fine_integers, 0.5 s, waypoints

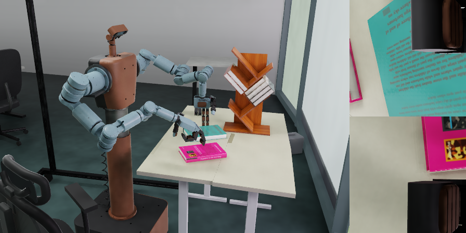R 474 -118 129, -41 -6 -91, -91 -5 41, 130, tips -80 -47 123, -117 -192 103, -93 -206 97, -14 -82 63, 5 -92 54. L 490 323 100, 35 -81 -48, -46 30 -84, 142, tips -81 48 120, -116 206 91, -90 218 87, -12 83 62, 8 92 53. Camera 980 -1679 856, -32 88 -34, 94 34 0
47398,-11785,12898,20299,-19027,-3795,12954,-7984,-4735,12276,-11725,-19166,10307,-9340,-20599,9732,-1414,-8204,6276,549,-9210,5363,48961,32263,10026,-9283,24894,-15825,14183,-8076,4800,12038,-11579,20635,9083,-9009,21829,8684,-1215,8279,6173,833,9153,5288

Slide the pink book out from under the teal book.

47463,-12188,13389,20214,-19126,-3892,13969,-8010,-4595,12315,-12052,-19665,9896,-9642,-21083,9301,-1414,-8197,6260,548,-9211,5363,48810,32731,10964,-9298,24807,-15841,14514,-8066,4826,12031,-11574,20627,9091,-8979,21774,8740,-1212,8245,6098,833,9152,5285
